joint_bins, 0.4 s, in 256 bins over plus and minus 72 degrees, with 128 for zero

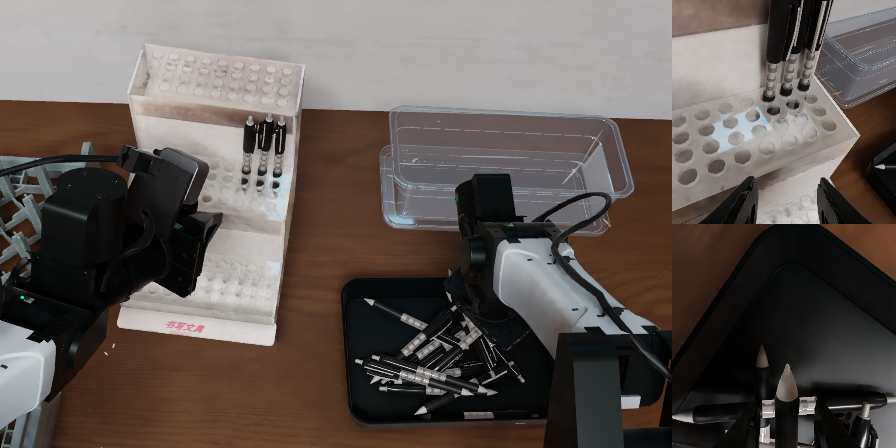R joints 3 112 74 -40 17 54, 397 -291 59, 20 -29 -94, -81 -59 1, 24. L joints -20 93 57 8 16 1, 436 52 208, 72 -53 -45, -54 -83 10, 28. Camera 2 -7 879, 53 -10 -84, -4 -100 9

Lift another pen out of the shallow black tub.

128 128 128 128 128 128 0 92 104 86 158 84 43 75
